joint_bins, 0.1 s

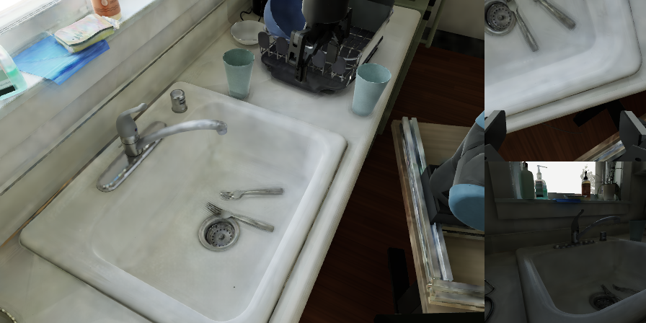R joints -203 -106 110 -92 -90 16, 389 -17 297, -3 2 -100, -62 -78 1, 85. Camera 442 586 708, 10 -65 -76, -99 -15 0

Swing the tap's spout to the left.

129 146 118 122 128 123 255
